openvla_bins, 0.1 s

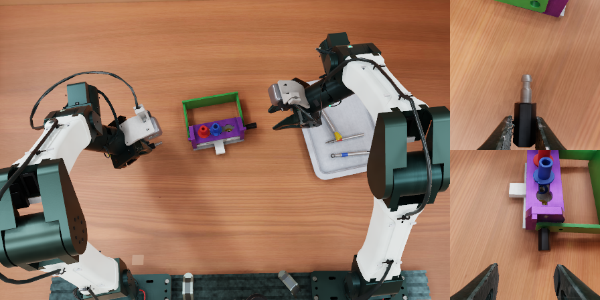R 116 -72 867, -72 36 59, -20 -92 32, 38. L -188 -6 901, 50 13 86, 38 85 -35, 14. Camera 892, -2 -33 -95

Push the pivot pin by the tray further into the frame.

123 126 132 131 137 124 114 137 126 134 128 130 135 0
